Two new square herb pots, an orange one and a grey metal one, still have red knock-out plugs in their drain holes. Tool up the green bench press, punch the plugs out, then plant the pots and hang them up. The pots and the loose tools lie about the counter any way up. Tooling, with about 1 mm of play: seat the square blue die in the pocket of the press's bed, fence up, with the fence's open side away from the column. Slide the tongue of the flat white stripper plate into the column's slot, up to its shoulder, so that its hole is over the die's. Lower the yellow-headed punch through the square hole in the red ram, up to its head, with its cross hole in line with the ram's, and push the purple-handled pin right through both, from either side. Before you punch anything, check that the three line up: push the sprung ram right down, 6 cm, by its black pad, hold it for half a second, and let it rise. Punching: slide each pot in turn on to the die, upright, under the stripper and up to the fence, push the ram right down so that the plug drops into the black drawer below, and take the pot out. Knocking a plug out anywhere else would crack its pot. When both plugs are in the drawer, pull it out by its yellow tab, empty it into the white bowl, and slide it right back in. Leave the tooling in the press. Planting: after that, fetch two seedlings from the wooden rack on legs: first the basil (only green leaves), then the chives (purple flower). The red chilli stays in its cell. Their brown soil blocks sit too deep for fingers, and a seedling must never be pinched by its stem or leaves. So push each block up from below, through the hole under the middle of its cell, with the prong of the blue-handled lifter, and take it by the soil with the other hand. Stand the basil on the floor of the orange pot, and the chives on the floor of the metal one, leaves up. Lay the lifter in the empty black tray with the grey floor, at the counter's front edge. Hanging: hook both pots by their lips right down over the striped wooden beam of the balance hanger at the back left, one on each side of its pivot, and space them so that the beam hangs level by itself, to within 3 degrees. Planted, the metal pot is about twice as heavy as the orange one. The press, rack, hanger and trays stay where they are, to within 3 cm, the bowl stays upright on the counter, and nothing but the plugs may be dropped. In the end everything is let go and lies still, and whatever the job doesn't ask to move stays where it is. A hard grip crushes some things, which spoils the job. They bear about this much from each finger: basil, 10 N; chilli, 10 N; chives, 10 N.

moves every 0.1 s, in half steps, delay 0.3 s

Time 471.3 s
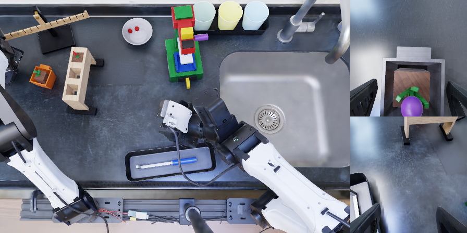C576 R492686297429566525529495596066 L363713341452587513524499597076

R454460551508524530506 L502498499498500501495
R468466536510516523500 L502498499498500501460
R478464527510510518500 L500498497498500501460
R484462522512508516500 L500498497500500500460
R486464517512506514500 L502498499500500500460
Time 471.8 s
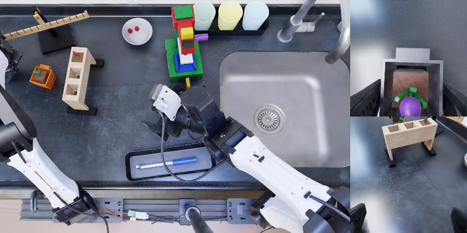C576 R484683305425556536544501590094 L362713341452587513524498597059

R488466516512504514500 L502498499500500500460
R488468513513504512500 L502484496
R489470512512502511500 L502472496
R491478508509502508500 L503464495
R497486505505502506500 L503456495
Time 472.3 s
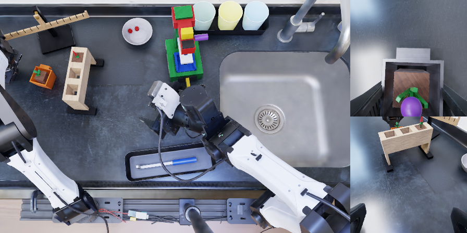C576 R482682307424552539547501588094 L362713341452587513525499597054

R498494501 L502452496
L500448497
R502504499 L500446497
R502506496 L500442497505500503490
R503508495 L502442499505500503490
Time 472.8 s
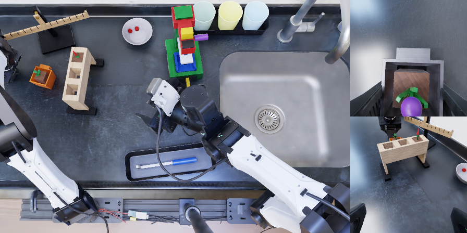C576 R481678309423548542548500588094 L363712341453588512525500597054

R503508495 L499444498505500503490
R505508496 L496444501507500505490
R503506497 L496446501507500505490
R503504497 L496448501507500505490
L496450501507500505490
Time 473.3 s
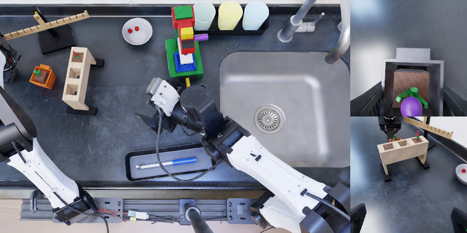C576 R481679309423547542548500588094 L363711340454588510525502597054

L496450501507500505490
L497452500507498505490
L496454501507498505490
L496466501505498503490
L497484500
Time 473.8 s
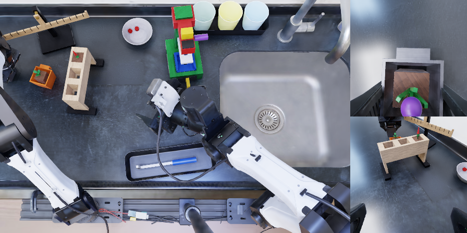C576 R481679308423548542548500588094 L363709340454588511525502597054

L499502496
L500512494
L499510496
L499510498
L499510498
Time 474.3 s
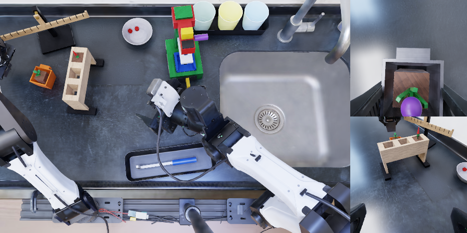C576 R481679308423548542548500588094 L363703341452587514525499597054

L499510498
L502510499
L500508500
L500508500
L500508500
L517498496495516497490
L536486493489532494490
L548460498491546492490
L558430503493556492490
L561404516502562496490
L565396523507564499490
L573418529506566498490
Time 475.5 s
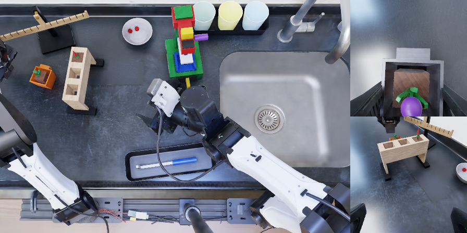C576 R481679308423548542548500588094 L365702340455588514534503594054

L584440533503568497490
L591450540503568497490
L592448545506568498490
L589450545506568498490
L587452546509568498490
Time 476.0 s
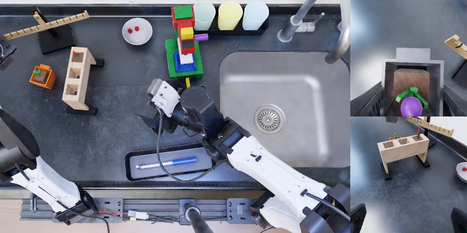C576 R481679308423548542548500588094 L372688342462588528562502579054

L574470555510562499490
L560482560513554499490
L548490562514544498490
L538496562516538500490
L531498560516530500490
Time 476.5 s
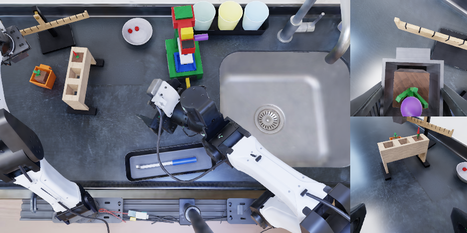C576 R481679308423548542548500588094 L384687348474590536584502555054

L533502559514530498490
L534506558511528498490
L536506556511528498490
L533502553511524498490
L531504548513522497490
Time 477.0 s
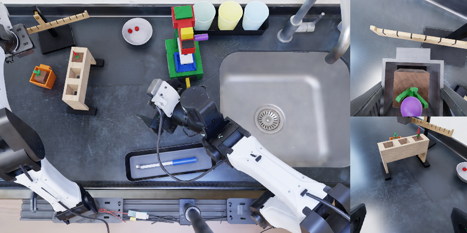C576 R481679308423548542548500588094 L387687351479589540590502543054

L529508546513518497490
L528512545511516498490
L528516545511516498490
L527518540510514496490
L525520534507514496490
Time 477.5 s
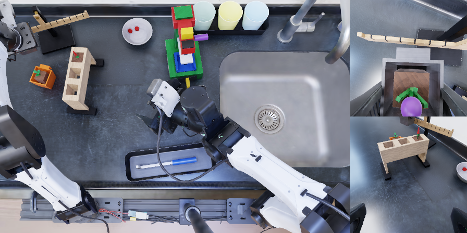C576 R481679308423548542548500588094 L389687354481589542592502538054

L523520530507514496490
L525522529506514495490
L525520529506514495490
L524522527505514496490
L522520523505512496490
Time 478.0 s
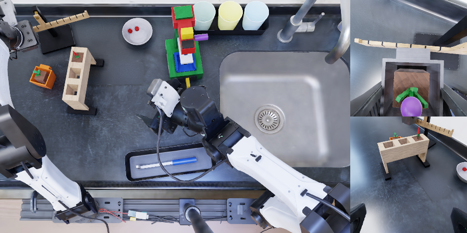C576 R481679308423548542548500588094 L390687355480587545593501538054

L516514515503508497490
L508504509
L500496506
L498496501
hold
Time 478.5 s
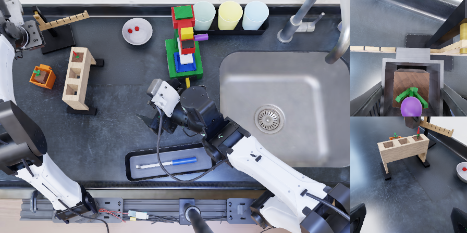C576 R481679308423548542548500588094 L393690358485587547595499532054

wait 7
L500500500
L503502503
L504504505
L505504506
L502506506
L501506504
L498506504
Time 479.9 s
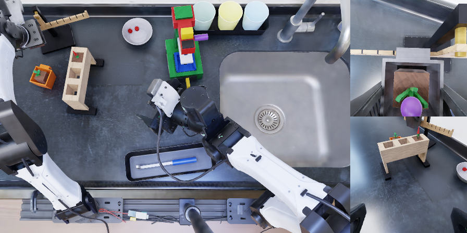C576 R481679308423548542548500588094 L393690359485587548595499532054

L498508504
L498508504
L498508504
L498504504
L498502504
L498502504
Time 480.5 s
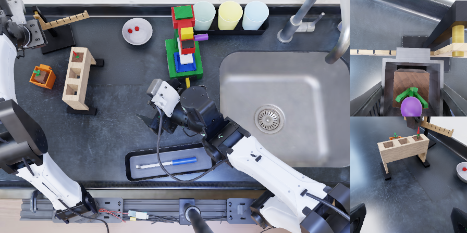C576 R481679308423548542548500588094 L394691360486587547595499531054

L497502503
L497504503
L498504501
L498506501
L497506500
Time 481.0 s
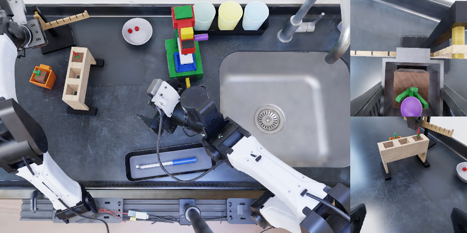C576 R481679308423548542548500588094 L394691360486587548595499531054

L497506500
L499508498
L499510498
L499510498
L499508498
L497506500
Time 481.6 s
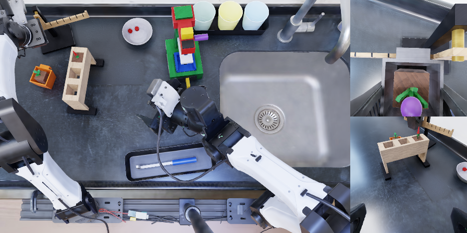C576 R481679308423548542548500588094 L394691360486586548595498531054

L499506498
L499506498
L499506498
hold
L497502500
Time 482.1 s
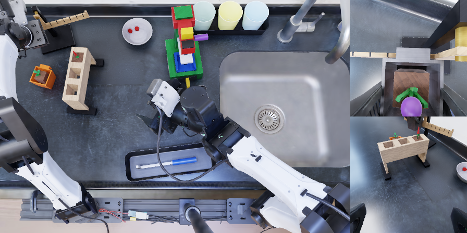C576 R481679308423548542548500588094 L394693360486587548595498532054

L497504500
L497506500
L497506500
L499504498
L499504498
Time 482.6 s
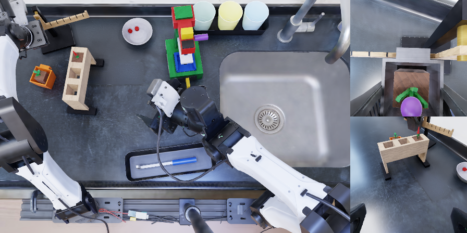C576 R481679308423548542548500588094 L394693360486587548595498532054

hold
hold
L498502501
hold
hold
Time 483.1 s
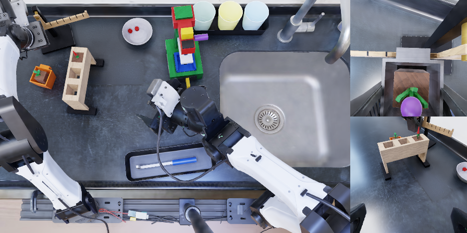C576 R481679308423548542548500588094 L394694360485587548595498532054

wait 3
L497506503503500500490
L495510507
L495512507
L494512505504498499490
L500510503505500493490
L504508505506500489490
L505504503507500483490
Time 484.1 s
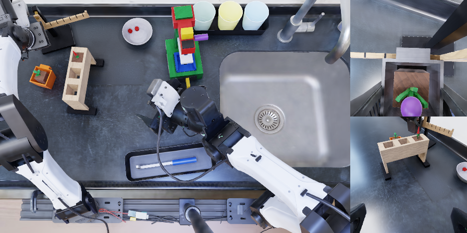C576 R481679308423548542548500588094 L393696361485587548595499532054

L508504503507502481490
L513506502507502478490
L511504501507502478490
L510506499507502478490
L507506499506502479490
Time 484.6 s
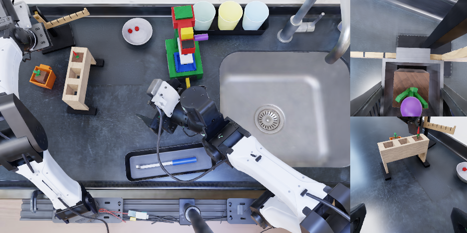C576 R481679308423548542548500588094 L395698361488586549594494532054

L506504498504502483490
L503504497504502486490
L503504497502502487490
L503504497502502490490
L503504497502502490490
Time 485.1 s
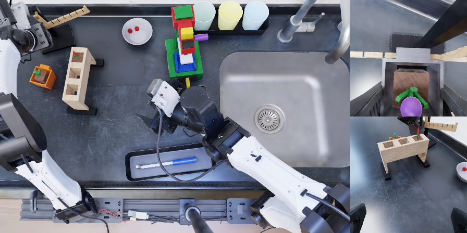C576 R481679308423548542548500588094 L396698362494586552594487532054

L503504497501502492490
L503502497
L502502496
L502502496
hold
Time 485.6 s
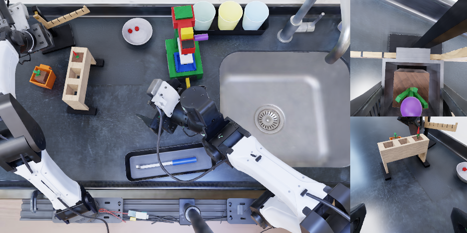C576 R481679308423548542548500588094 L396698362498585553593482532054

L500502497
hold
hold
L500502497498500501526
L500502497498500501526
L500502497498500501523
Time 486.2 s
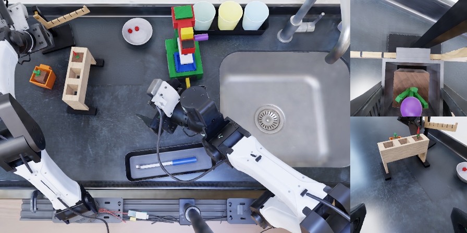C576 R481679308423548542548500588094 L396698362499585553593481531054

hold
hold
hold
hold
hold
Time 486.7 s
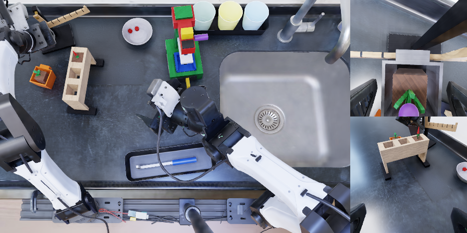C576 R481679308423548542548500588094 L396698362499585553593481531078

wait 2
L504478483
L509454468497502500500
L511442458497504500500
L510424454501506502500
L508408448505516506500
L504404441506524510500
L505422429503536513500
L507440423502546514500
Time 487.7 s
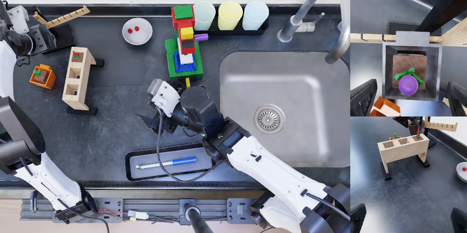C576 R481679308423548542548500588094 L397696357501587549593482531078

L506454418500554516500
L504458419500558518500
L502466426503558519500
L503474431504556520500
L495498449508552522500
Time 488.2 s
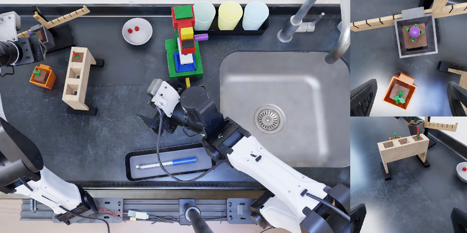C576 R481679308423548542548500588094 L396688345504588547599489513078

L487518466515546524500
L491530481513536518500
L493524498513526512500
L496508511514518509500
L496506514512512505500
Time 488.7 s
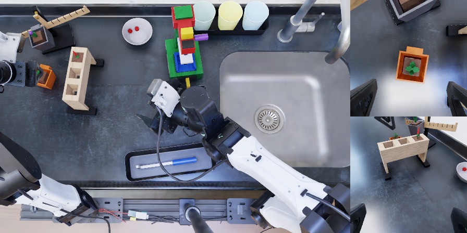C576 R481679308423548542548500588094 L394694332509591541599497486078

L498512510510508502500
L498514507507506499500
L498510507507506499500
L499510508506504500500
L502510509504504499500
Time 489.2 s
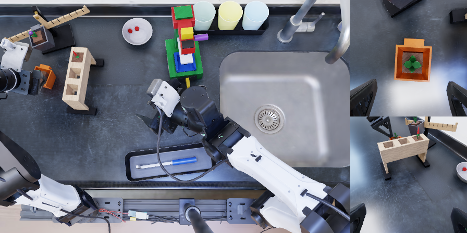C576 R481679308423548542548500588094 L393699331509591542598500478078

L505512512504504499500
L505516512
L508516512
L506510510
L504504510
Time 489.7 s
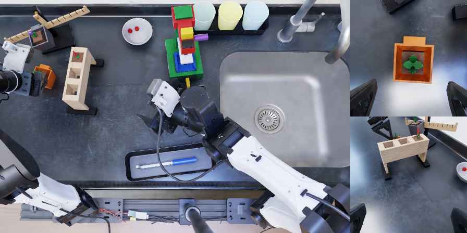C576 R481679308423548542548500588094 L393702331509591541598500478078

L502498511
L504498510
L504500510
L504500510
L504498507
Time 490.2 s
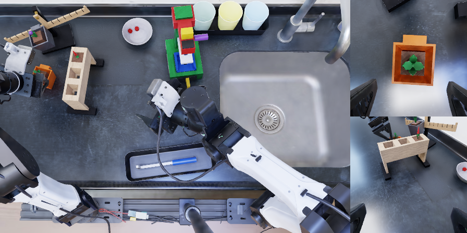C576 R481679308423548542548500588094 L393703331509591541598500478078

L505500506
L505500503
L505498503
L504498502
hold
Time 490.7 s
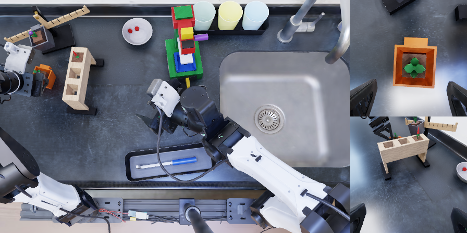C576 R481679308423548542548500588094 L393704332509590542597500478078

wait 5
L496508511
L496518522504498502500
L497528527
L498532525503498503500
L500532518500498500500
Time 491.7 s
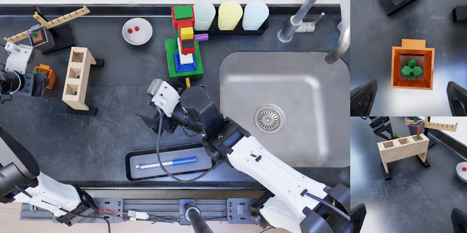C576 R481679308423548542548500588094 L394704332510590543597500477078

L502534514
L502530509499496498500
L502528506496496498500
L500518503
L497512503
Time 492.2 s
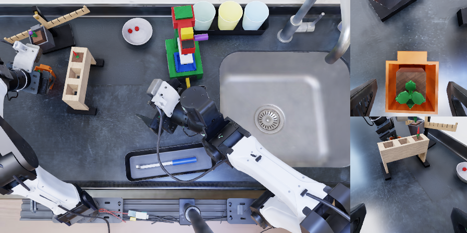C576 R481679308423548542548500588094 L395710336511589543597500474078

L494504502
L494502502500494500500
L493502501500494500500
L493502501500494500500
L494502500
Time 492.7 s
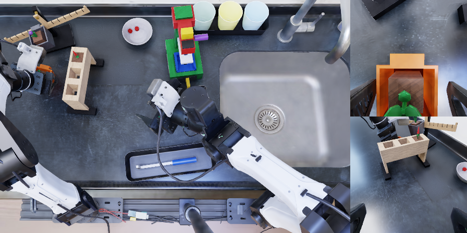C576 R481679308423548542548500588094 L396713336512590542596499473078

L494502500
L496502498498496501460
L496502498498498501460
L496502498498498501460
L497502497498500501460
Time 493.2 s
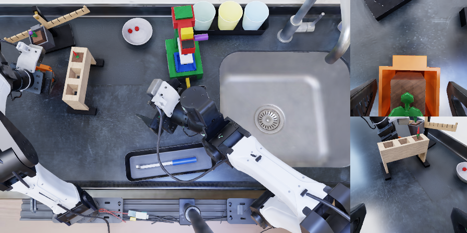C576 R481679308423548542548500588094 L396713337512590543597499475069

L497502497498500501460
L497502497498500501460
L498470491
L500440484496498501490
L497432487
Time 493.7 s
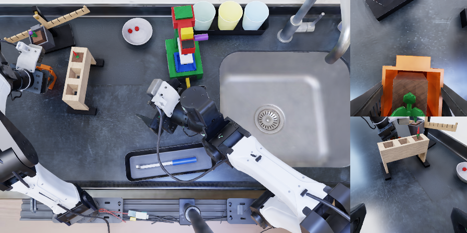C576 R481679308423548542548500588094 L396713337512590543597499475054

L496424495501500502490
L496430501505500503490
L498440501508502503490
L500444500508502503490
L498444501508502503490
L498444504510502505490
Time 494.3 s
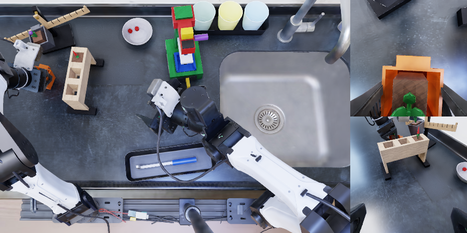C576 R481679308423548542548500588094 L396710336513591539597497476054

L497444505510502505490
L495448507510502505490
L495464507508502503490
L498486501
L502504496
